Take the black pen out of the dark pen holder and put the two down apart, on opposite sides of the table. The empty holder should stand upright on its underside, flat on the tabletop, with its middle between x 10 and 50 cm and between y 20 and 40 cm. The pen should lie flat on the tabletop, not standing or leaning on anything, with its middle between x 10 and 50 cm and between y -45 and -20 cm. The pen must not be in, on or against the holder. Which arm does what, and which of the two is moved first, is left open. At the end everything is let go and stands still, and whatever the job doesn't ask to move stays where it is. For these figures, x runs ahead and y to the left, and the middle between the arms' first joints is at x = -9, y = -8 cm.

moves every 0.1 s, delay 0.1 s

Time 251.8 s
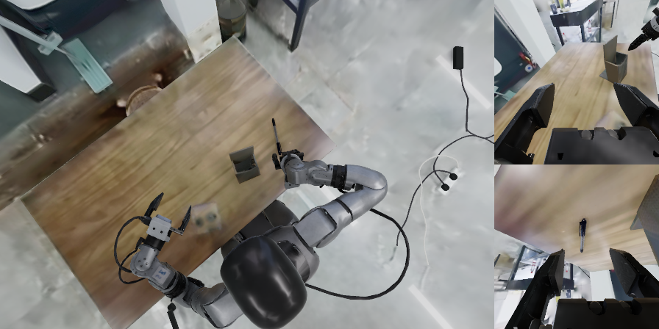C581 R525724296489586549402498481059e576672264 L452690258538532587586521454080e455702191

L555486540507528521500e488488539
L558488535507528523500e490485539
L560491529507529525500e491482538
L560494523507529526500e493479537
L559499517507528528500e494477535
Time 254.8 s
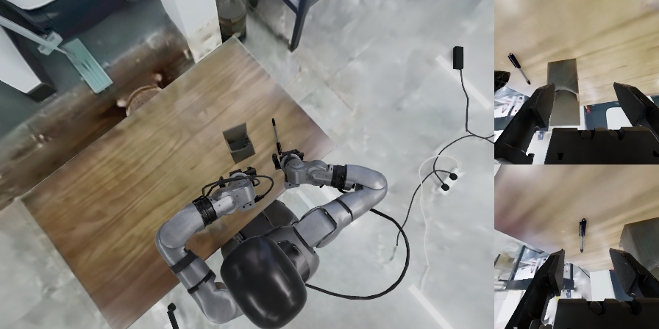C581 R525724296489586549402498481059e576672264 L487712275486592537406500466080e456655234

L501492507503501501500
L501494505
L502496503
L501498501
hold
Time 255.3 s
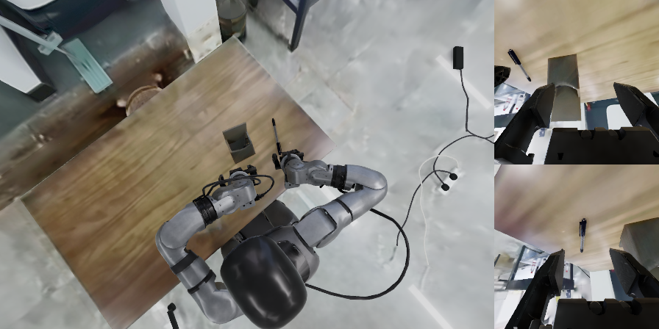C581 R525724296489586549402498481059e576672264 L487710277486591539406499467080e456654234

hold
hold
L498500506502499500485
L497500512504498501485
L495500517506497502492
L494501517506497503500
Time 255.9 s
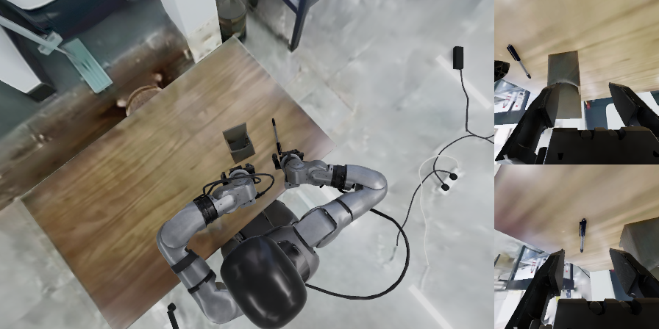C581 R525724296489586549402498481059e576672264 L486709280484589542406500465066e457654235

L494501513505498502500
L495501512504498502481
L495502511503498502481
L494502512503498502489
L494502511503498502500
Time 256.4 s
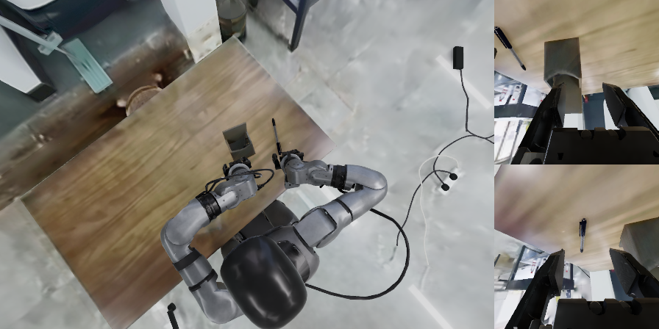C581 R525724296489586549402498481059e576672264 L485709285481586548407500462048e459655236

L495502509503499502500
L496503508503499502500
L496502507502499501500
L496503507502498501500
L496503506
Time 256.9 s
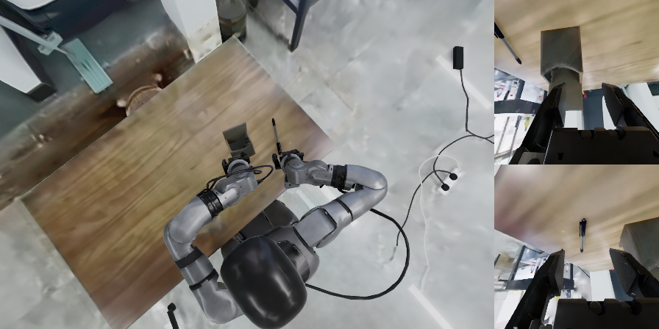C581 R525724296489586549402498481059e576672264 L484709289479583551408500461048e460655237

L497503505502499501500
L496502505
L497503504
L497503503501499501500
L497503503501499501493
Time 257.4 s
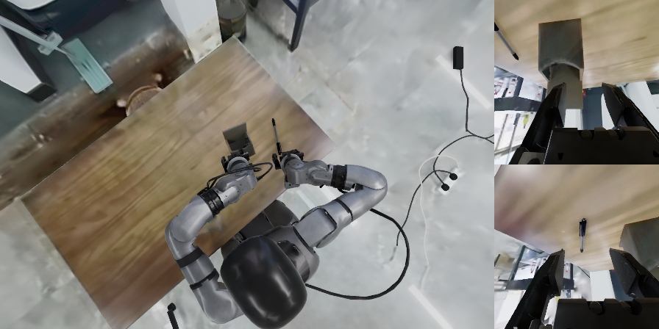C581 R525724296489586549402498481059e576672264 L484709291478582552408501460048e461656238

L497503503501499501493
L497503504
L496503504501499501500
L496503504
L497503504501499502500
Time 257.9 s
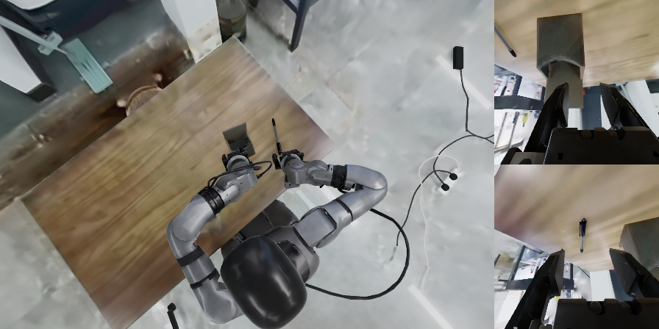C581 R525724296489586549402498481059e576672264 L483709292477581554409501459041e462656238

L497502504
L496502504501499502500
L496502503
L497503501
L497503500
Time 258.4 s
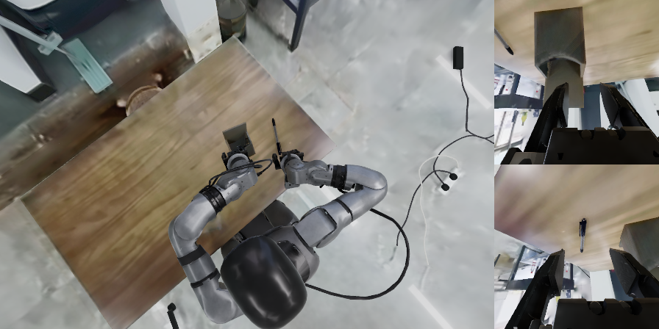C581 R525724296489586549402498481059e576672264 L483709294475580554409500459041e463657239

L498502500
L498502500
L498503500
L498502500
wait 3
L498505503
L497510507
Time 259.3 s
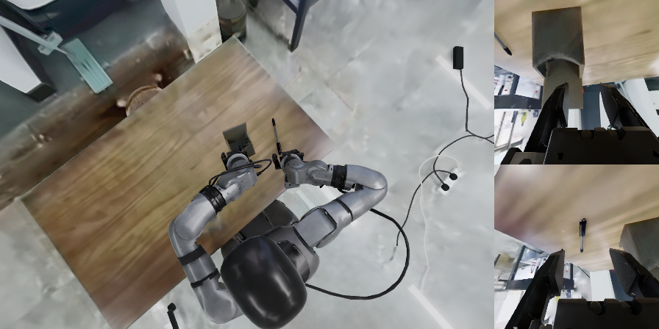C581 R525724296489586549402498481059e576672264 L482710294475580554409500458041e463657239

L496510507
L495510508
L495511509
L495513510
L494512510
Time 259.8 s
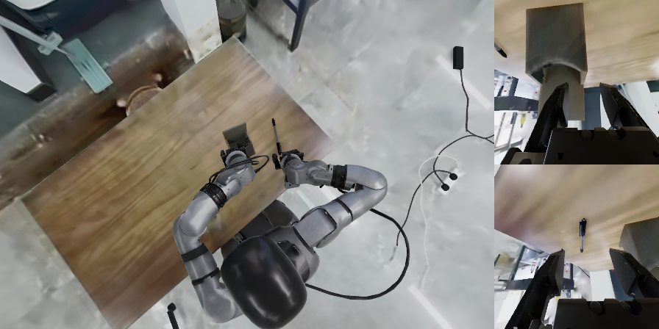C581 R525724296489586549402498481059e576672264 L481716298475580554409500458041e465661240

L494512510
L494510508
L494509507
L495508507
L496506505
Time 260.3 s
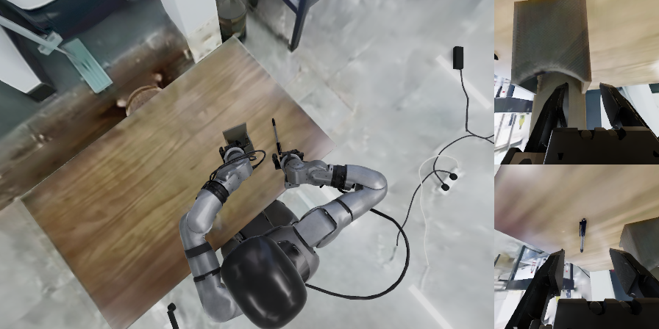C581 R525724296489586549402498481059e576672264 L480721301475580555409500458041e467664241

L496504504
L497502501500500500460
L497501501500500500460
L497501500500500501474
L499501500500500501494
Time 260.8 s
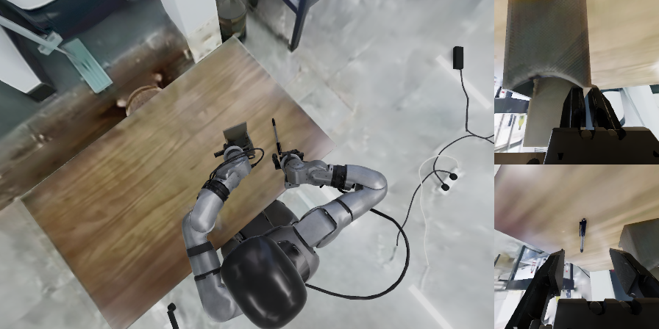C581 R525724296489586549402498481059e576672264 L479722302476580555409501459006e468665241

L499500500500500501495
L498500499500500501495
L498501499500500500496
L499487500
L499473500
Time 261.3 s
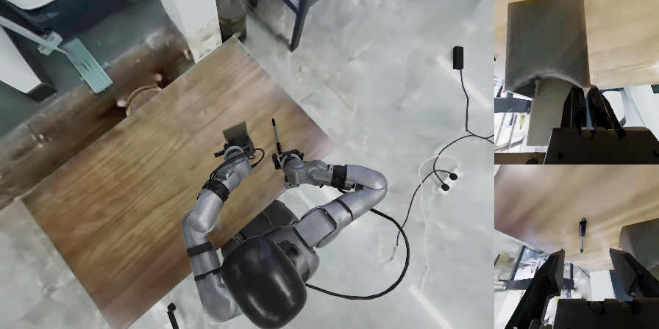C581 R525724296489586549402498481059e576672264 L479721302476580555409500459006e468663241

L501461500
L506457501
L507466500
L506475500
L504486500
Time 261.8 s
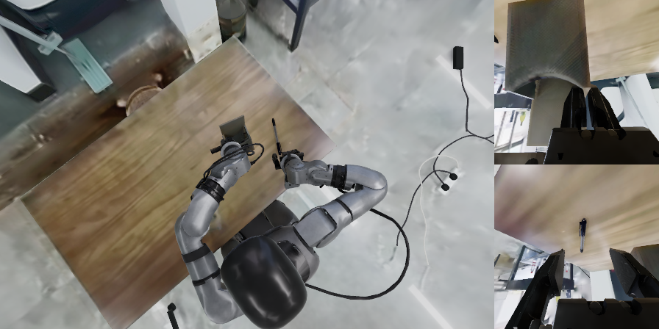C581 R525724296489586549402498481059e576672264 L478707302475580555409499459006e466656240

L503491501
L503493501
L503493502
L503493502
L502494502
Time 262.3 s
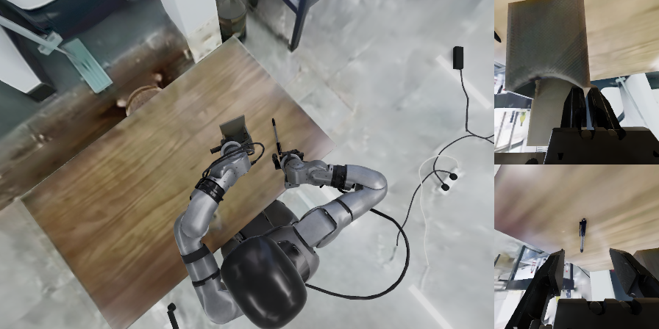C581 R525724296489586549402498481059e576672264 L478706302475580554409499459006e466655240

L502496502
L501497501
L501498501
hold
hold
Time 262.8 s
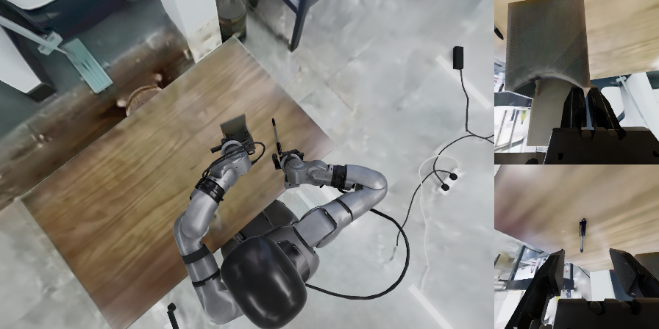C581 R525724296489586549402498481059e576672264 L478705302475580555409500459006e465654239

hold
L497500500500499500496e499500500
L487500500500497500496e495500498
L472500499501493500496e488500495
L456501497501490500495e481500491
L444505492501487499496e475502488
L435508487500485499495e471503484
L426509480501483499495e469503480
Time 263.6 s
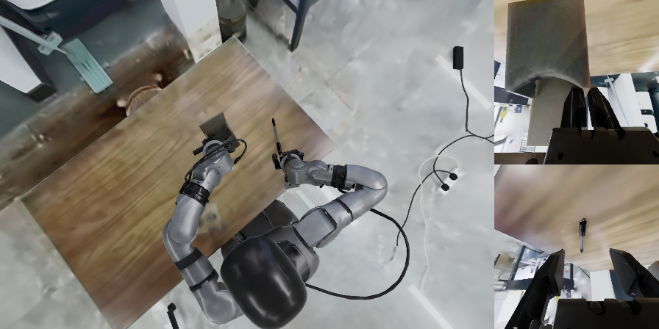C581 R525724296489586549402498481059e576672264 L458704300468579552418503443006e457654234

L420510472500482500495e468503475
L417512462500480500496e468503470
L419515453499480500496e470504467
L421517444499479501496e473504463
L426518436498479501495e477505461
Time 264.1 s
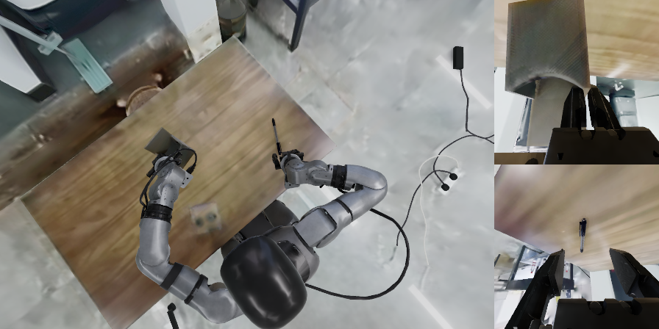C581 R525724296489586549402498481059e576672264 L420708281452579539442505419006e443655220

L433518430497480500496e481504459
L441517426497481500495e485504458
L450516424497482500496e489503459
L461516425497483500495e493502462
L470514431497485500496e497502466
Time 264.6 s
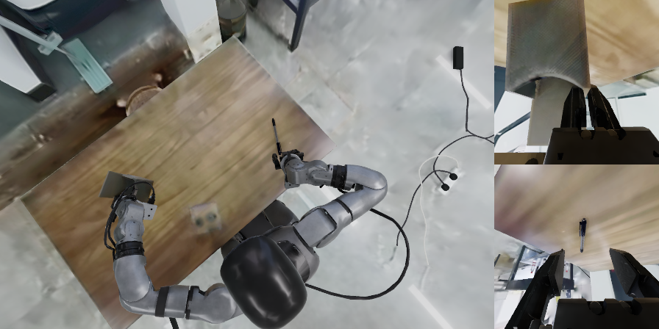C581 R525724296489586549402498481059e576672264 L392714247442579519473503404006e436656202

L478513438496487500495e499502471
L484512447496490500495e501502476
L490509460497492500496e501501483
L495507474498496500496e501501489
L499506487e500501496
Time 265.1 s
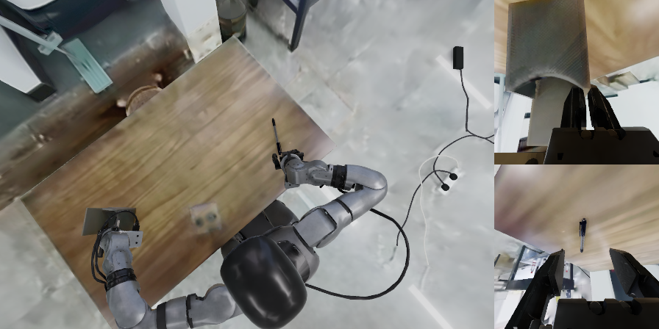C581 R525724296489586549402498481059e576672264 L385716225440579507490501400006e436656191

L501506494
L501505497
L501504498
L501503498
L501503498
L501503498
L501503499
L501502499
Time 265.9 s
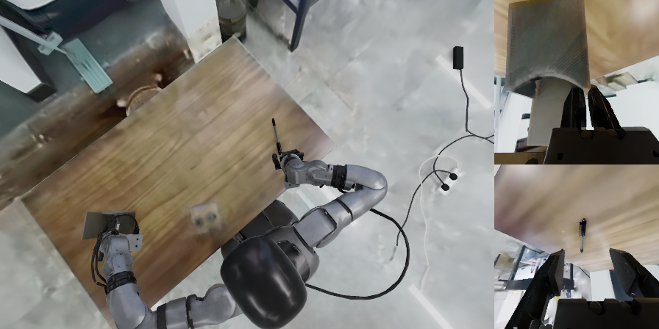C581 R525724296489586549402498481059e576672264 L385717224440580506490500400006e436656190

hold
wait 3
L500505499
L500509500
L499510500
L498507501
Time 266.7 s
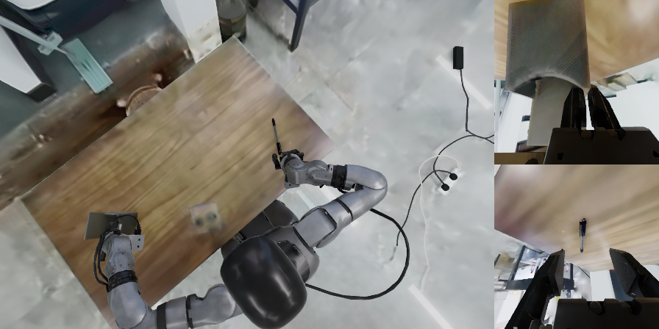C581 R525724296489586549402498481059e576672264 L385721224440580506489499401006e436657190

L498503500
hold
L499499500500499500524
L499500500500499500524
L500500500500499499517
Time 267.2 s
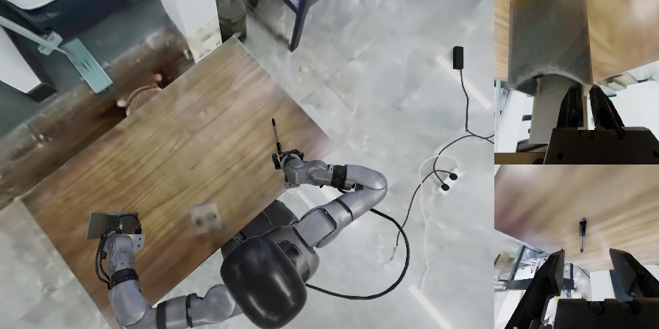C581 R525724296489586549402498481059e576672264 L385721224439579505490499401026e436658191

hold
hold
hold
hold
L505493500500500500506
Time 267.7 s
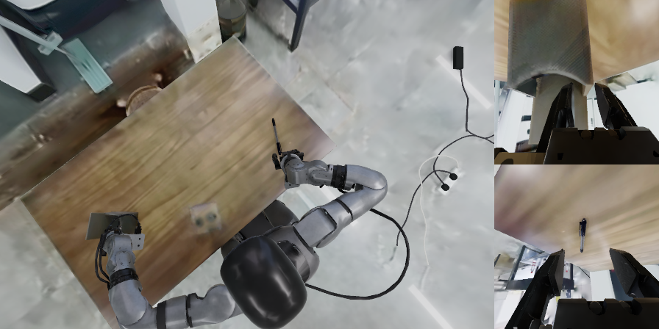C581 R525724296489586549402498481059e576672264 L385721224440580505490499400028e436657190

L510486499500500500506
L519477499500501500515
L524472499500501500512
L527467501500502500521
L529465502499503500515
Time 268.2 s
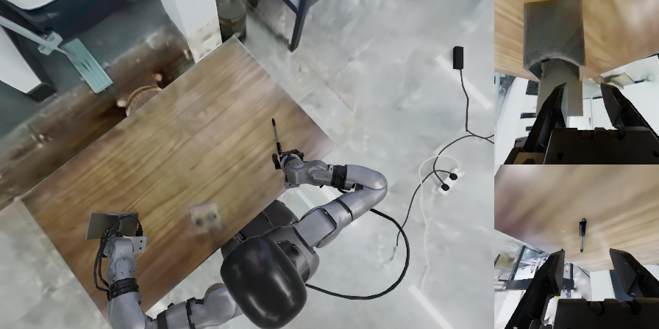C581 R525724296489586549402498481059e576672264 L391710222440580505493501400051e438653184

L523472502499503500513
L518481502499503500506
L510491502
L506496502
L503499502
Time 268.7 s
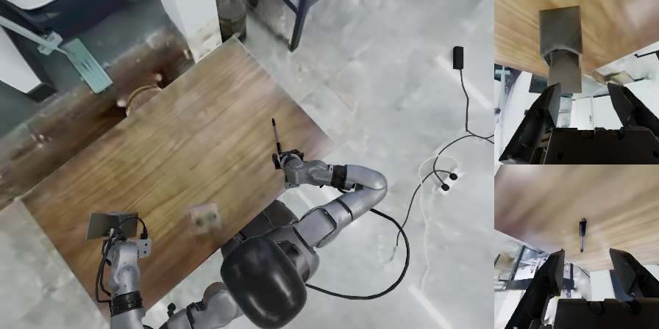C581 R525724296489586549402498481059e576672264 L397702222439579505491499400063e441651178

L502500503
L502499503
L501499503
L501500502
hold
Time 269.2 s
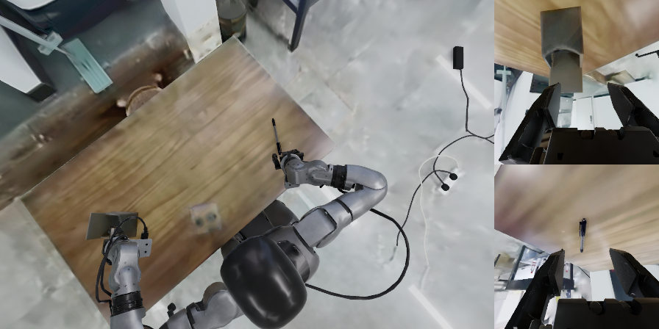C581 R525724296489586549402498481059e576672264 L397702222439579506491500400063e441651178

hold
hold
hold
hold
hold
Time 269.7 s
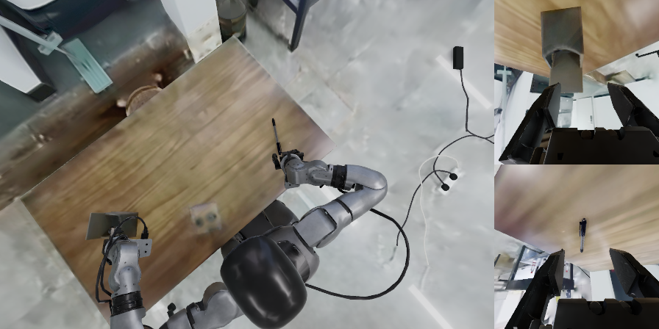C581 R525724296489586549402498481059e576672264 L397702222439579506490500400063e441651178

hold
hold
hold
hold
hold
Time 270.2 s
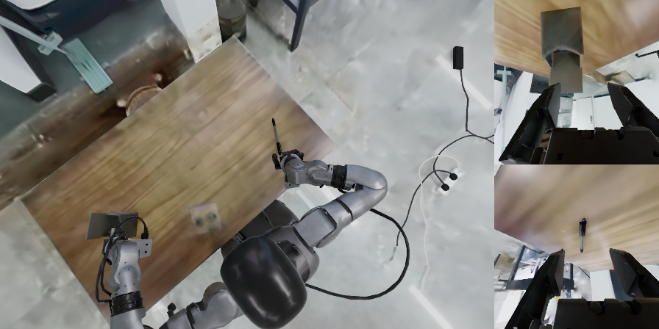C581 R525724296489586549402498481059e576672264 L397702222439579506491500400063e441651178

hold
hold
hold
hold
hold
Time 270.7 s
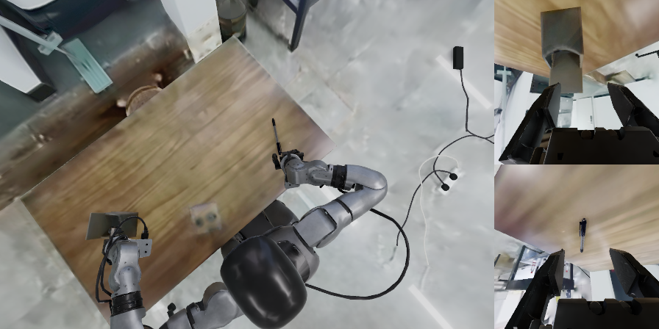C581 R525724296489586549402498481059e576672264 L397702222439579506491500400063e441651178

done
